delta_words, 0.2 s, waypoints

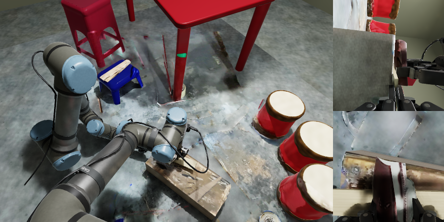R 30 910 406, -1 100 -3, 90 -1 -43, 51. L -74 937 449, 89 -16 -43, -9 -98 17, 5. Camera 1034, 0 81 59, 100 0 0

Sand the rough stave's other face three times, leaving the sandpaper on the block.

R left 13 down 1 away 5 tipaway 0 close 40 L right 0 close 5
